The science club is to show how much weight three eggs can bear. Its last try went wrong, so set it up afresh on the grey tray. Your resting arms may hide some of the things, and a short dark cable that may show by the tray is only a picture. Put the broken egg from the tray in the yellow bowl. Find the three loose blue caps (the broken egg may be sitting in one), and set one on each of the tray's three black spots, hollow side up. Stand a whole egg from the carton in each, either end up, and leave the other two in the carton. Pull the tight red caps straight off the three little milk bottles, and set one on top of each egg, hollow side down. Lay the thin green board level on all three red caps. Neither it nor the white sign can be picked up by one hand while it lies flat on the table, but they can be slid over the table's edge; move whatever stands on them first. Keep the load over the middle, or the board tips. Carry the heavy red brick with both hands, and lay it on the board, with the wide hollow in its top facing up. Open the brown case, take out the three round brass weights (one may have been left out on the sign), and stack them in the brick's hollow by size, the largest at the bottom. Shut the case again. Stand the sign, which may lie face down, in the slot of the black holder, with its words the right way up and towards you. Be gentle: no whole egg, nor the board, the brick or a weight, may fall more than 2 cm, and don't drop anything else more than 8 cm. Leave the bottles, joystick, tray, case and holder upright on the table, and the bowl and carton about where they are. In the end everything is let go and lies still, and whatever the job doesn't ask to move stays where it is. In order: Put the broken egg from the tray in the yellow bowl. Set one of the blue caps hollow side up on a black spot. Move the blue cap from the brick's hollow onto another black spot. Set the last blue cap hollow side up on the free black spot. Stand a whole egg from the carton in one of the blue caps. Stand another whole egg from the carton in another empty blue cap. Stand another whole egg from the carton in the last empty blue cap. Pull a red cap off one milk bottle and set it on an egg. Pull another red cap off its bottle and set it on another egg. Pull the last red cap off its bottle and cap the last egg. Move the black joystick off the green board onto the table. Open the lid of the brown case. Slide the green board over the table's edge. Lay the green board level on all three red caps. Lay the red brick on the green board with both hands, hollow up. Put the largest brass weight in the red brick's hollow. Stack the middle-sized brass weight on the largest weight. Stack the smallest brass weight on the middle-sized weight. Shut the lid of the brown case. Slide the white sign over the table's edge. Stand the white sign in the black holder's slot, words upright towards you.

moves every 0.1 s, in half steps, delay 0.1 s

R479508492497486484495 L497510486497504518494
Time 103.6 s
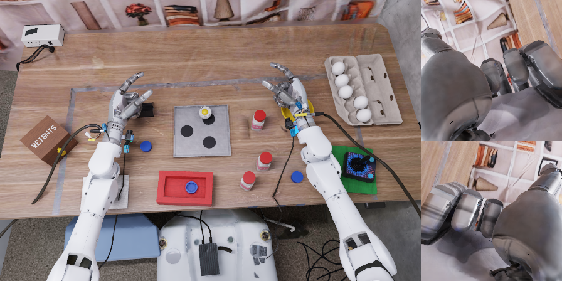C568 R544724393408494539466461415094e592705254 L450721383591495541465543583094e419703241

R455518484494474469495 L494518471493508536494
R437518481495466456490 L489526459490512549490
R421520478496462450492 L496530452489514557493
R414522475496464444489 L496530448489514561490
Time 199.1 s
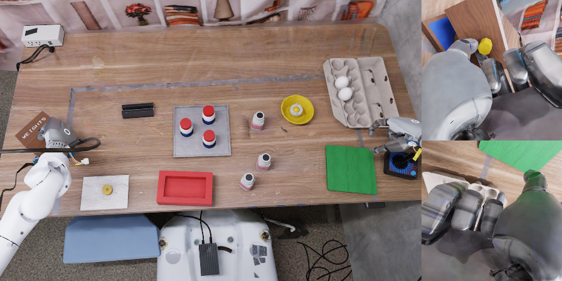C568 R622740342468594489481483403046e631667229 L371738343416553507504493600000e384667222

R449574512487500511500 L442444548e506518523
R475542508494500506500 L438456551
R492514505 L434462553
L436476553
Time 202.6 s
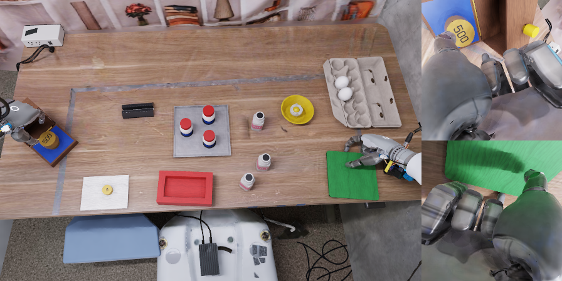C568 R616758335464592484482476404046e628675229 L364731348466594500502501600055e385666238

R505500432
R505500434
R503500438
R503476462498504502500
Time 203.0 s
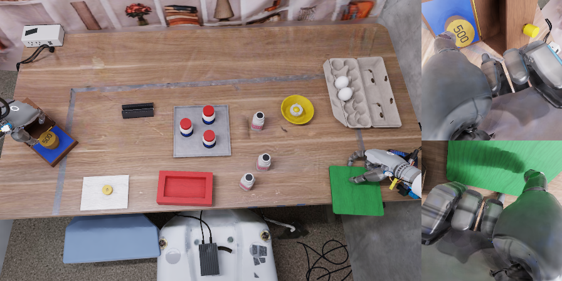C568 R617758322464592484482476405046e629672218 L364731348466594500502501600055e385666238

R501454486498506506500
R507456487497522518500
R512472469492538529500
R518490451487548535500
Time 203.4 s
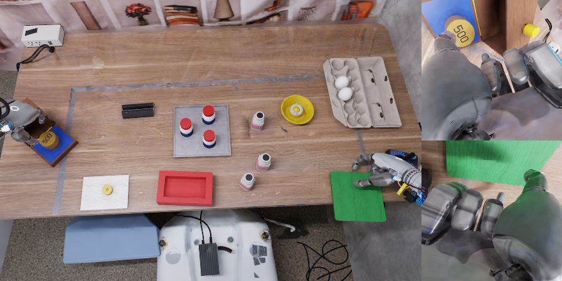C568 R617751317454587486474471408046e628670209 L364731348466594500502501600055e385666238

R516488455487548535500
R514490455487546535500
R514488455487544535500
R514490453487546535500
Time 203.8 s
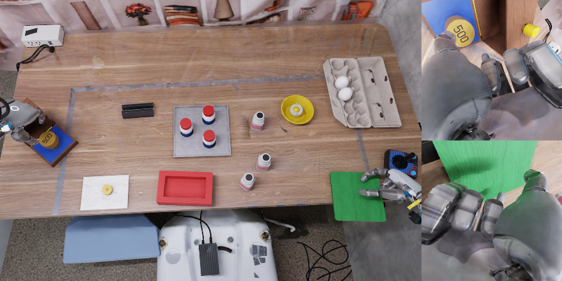C568 R620749308429571499455453424046e623673195 L364731348466594500502501600055e385666238

R514490451487546535500
R514492449487548535500
R516492449487548535500
R516494447487548535500
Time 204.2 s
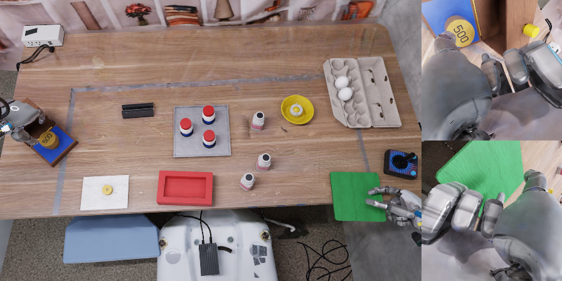C568 R622748298416550520448434447046e615673183 L364731348466594500502501600055e385666238

R518494445487548535500
R516494443487550537500
R516494443487550537500
R516502447487550537496
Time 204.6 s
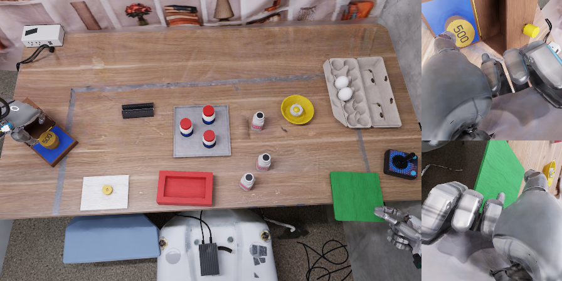C568 R625747285418527550456414475046e604674171 L364731348466594500502501600055e385666238

R516506453487550537500
R511518467487548535500
R508526481487546535500
R500538496489546535500
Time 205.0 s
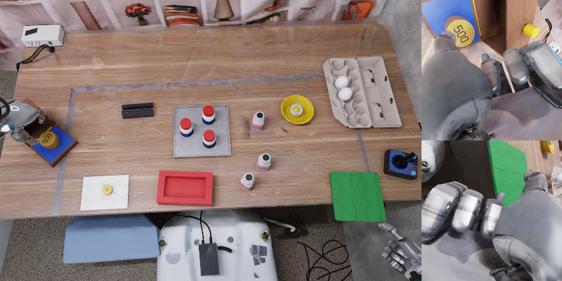C568 R627750277435513574476403496045e593678167 L364731348466594500502501600055e385666238

R500546506489544533500
R497548514492538529500e458554525
R499546518492534525500
R497528510495520514500
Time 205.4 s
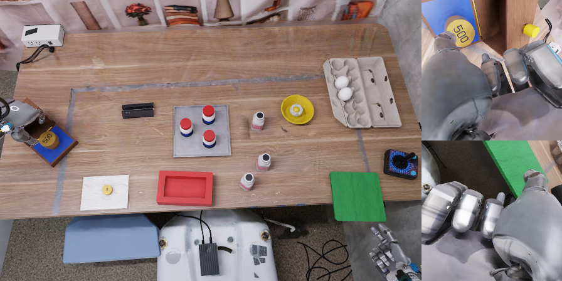C568 R626758278453508588496400507045e585686169 L364731348466594500502501600055e385666238

R497508508500506504500
R504500504
R504500504
R504500502
R502498502
R502500502
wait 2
R502498504
R502498504
R502500502
hold
R496500520500512500500
R491500537500526500500
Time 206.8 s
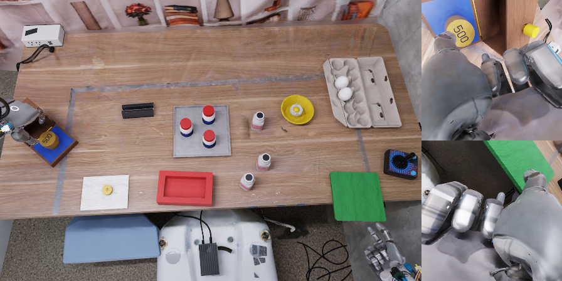C568 R626761279460508591500400509045e581690171 L364731348466594500502501600055e385666238

R480496557502518500482
R477494564504504500482
R487496543504498500469
R494498520502500500476
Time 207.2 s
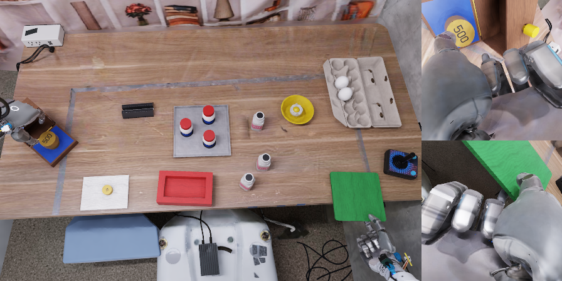C568 R623761288468507595501400508015e574695175 L364731348466594500502501600055e385666238

R502500506
R500498504e506496498
R500496506e508496497
hold
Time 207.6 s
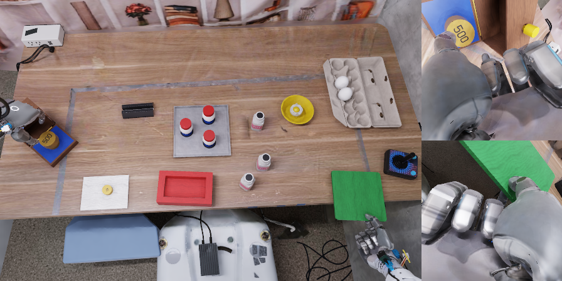C568 R623761289469507595501400508004e574696176 L364731348466594500502501600055e385666238

hold
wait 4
R500474500
R500448500
R483434517500486498499
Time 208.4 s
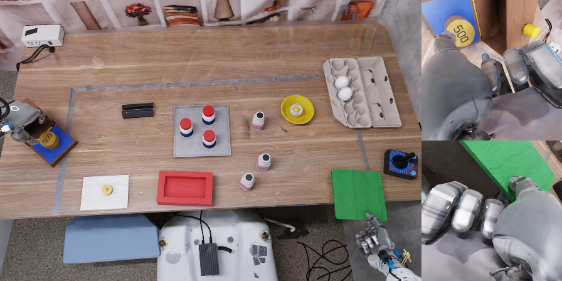C568 R622756290469506595502400508004e577695175 L364731348466594500502501600055e385666238

R466436529500476498499
R446432550500464498499
R433434561500458498499e601476520
R424434568502456498499e612468531
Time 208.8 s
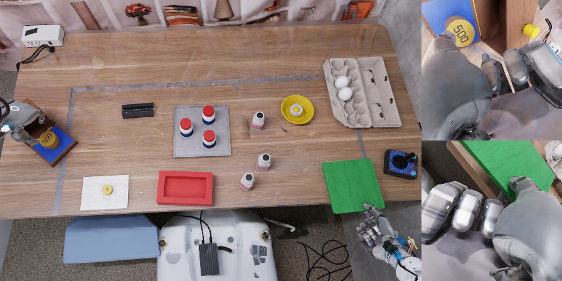C568 R614744297451507587501400508004e586693177 L364731348466594500502501600055e385666238

R419446562498458498499
R413458559498462500499
R411462561500464500499
R403470561500468500499e573476566
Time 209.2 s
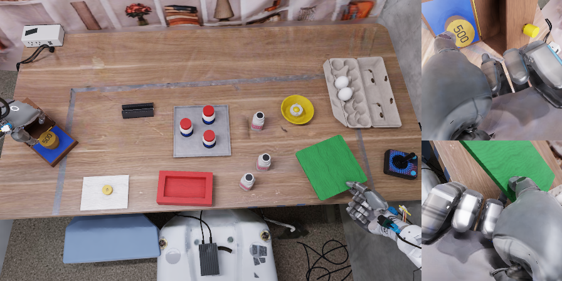C568 R598733310429507570498400508004e605689186 L364731348466594500502501600055e385666238

R397476562500470498499e569474570
R391486558498472500499
R387486557500474500499
R389484562502474500499
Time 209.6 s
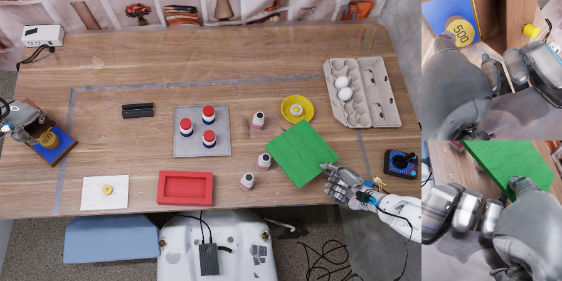C568 R578728322416508554496400508004e617685202 L364731348466594500502501600055e385666238

R387482561502472502499e539480611
R389480564500474500499e539468621
R391484562500474500499
R389486562500474500499
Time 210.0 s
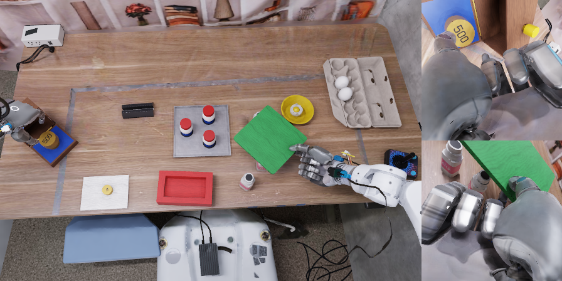C568 R556725334408507538495400506004e624682223 L364731348466594500502501600055e385666238

R389482566500474500499
R393484562502476500499e482486631
R399488558502478500499e471496620
R404504553500484500499
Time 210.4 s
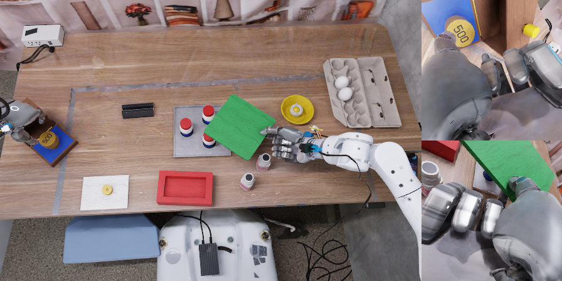C568 R535722345403507523494400506004e622680248 L364731348466594500502501600055e385666238

R404512549500488500499
R406526543
R410536543502500500499e443524556
R423540534e455518541
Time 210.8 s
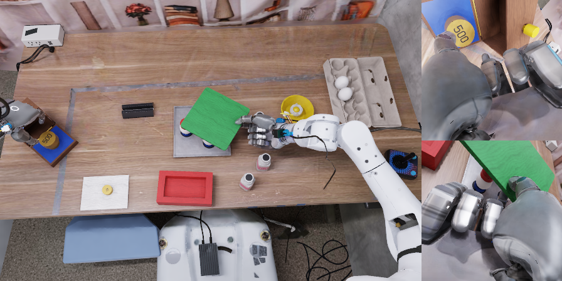C568 R517727355402507517493400505004e611686263 L364731348466594500502501600055e385666238

R434536525500502502499
R463520513
R486504505
R498496506
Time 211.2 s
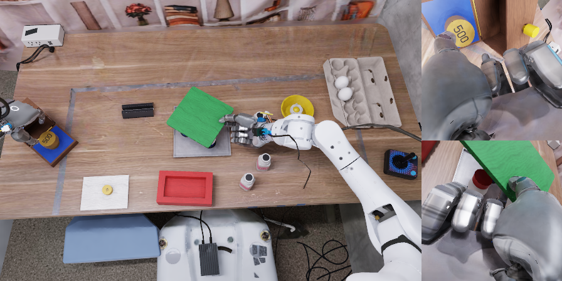C568 R507733359402507518494400505004e604689268 L364731348466594500502501600055e385666238

R498494504
R498496504
R498496502
R498496502
R498496502
R498496502
R498496502
R498496502
R498496502
R498496502
hold
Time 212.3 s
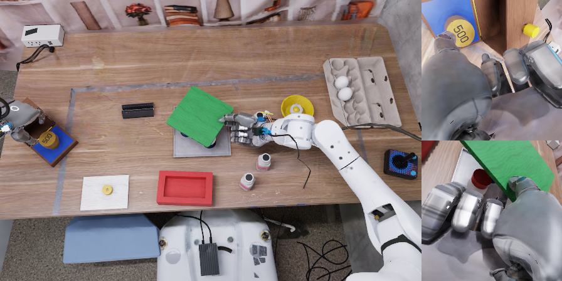C568 R507733359402507519494400505004e604689268 L364731348466594500502501600055e385666238

hold
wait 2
R500522500496500498499
R500544498494500496499
R502554494
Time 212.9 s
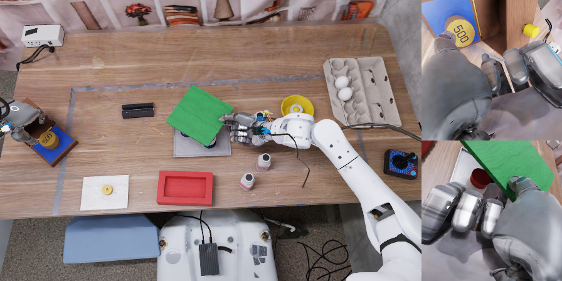C568 R507735360402507519494400506004e603689269 L364731348466594500502501600055e385666238

R500550494
R500538494
R499530492
R498518494498500500525
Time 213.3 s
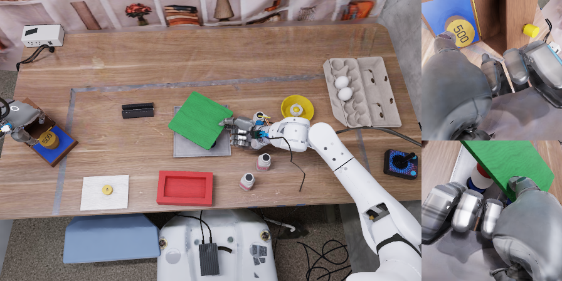C568 R507742360402509519492401507004e602690269 L364731348466594500502501600055e385666238

R500510494498500500525
R500506496498500500516e506494502
R502508496
R504508498
